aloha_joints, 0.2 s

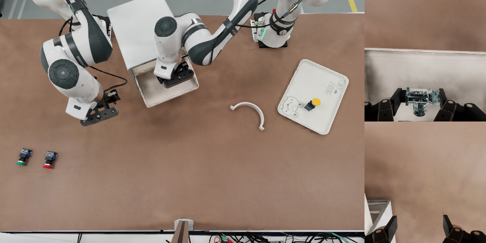R joints 17 13 7 -102 -1 103 3, 516 -300 258, -19 -8 -98, 38 -92 0, 74. L joints -43 29 -18 -94 8 120 -86, 362 -36 177, -5 0 -100, 41 -91 -2, 61. Camera 867 25 1045, -33 -2 -94, 0 100 -3
[-0.742, 0.510, -0.313, -1.649, 0.138, 2.102, -1.500, 0.69, 0.290, 0.224, 0.128, -1.784, -0.026, 1.803, 0.047, 0.83]

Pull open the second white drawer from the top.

[-0.740, 0.542, -0.312, -1.640, 0.146, 2.118, -1.481, 0.23, 0.293, 0.237, 0.128, -1.769, -0.021, 1.798, 0.047, 0.84]
